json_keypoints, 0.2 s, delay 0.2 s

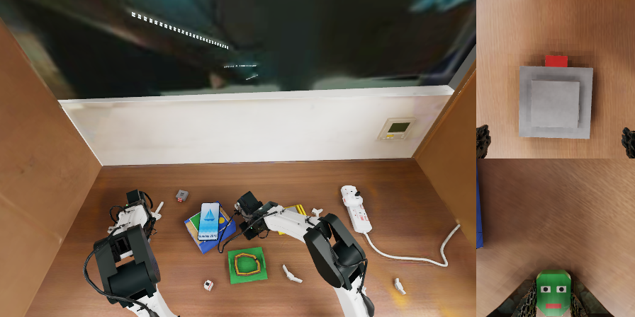R 383 47 16, 28 19 -94, 58 -82 1, 21. L 324 464 53, 2 35 -94, 100 -7 0, 87. Camera -49 68 882, 69 2 -72, 0 -100 -3
{"right": {"points": [349.4, 24.5, 129.3, 370.8, 63.9, 16.2, 394.3, 30.7, 16.4]}, "left": {"points": [321.1, 422.0, 165.5, 377.5, 460.4, 53.2, 270.6, 467.7, 53.1]}}

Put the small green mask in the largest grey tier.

{"right": {"points": [353.4, 24.8, 164.9, 384.3, 64.6, 54.9, 401.6, 39.8, 55.0]}, "left": {"points": [321.0, 421.9, 165.4, 377.5, 460.4, 53.0, 270.4, 467.6, 53.0]}}
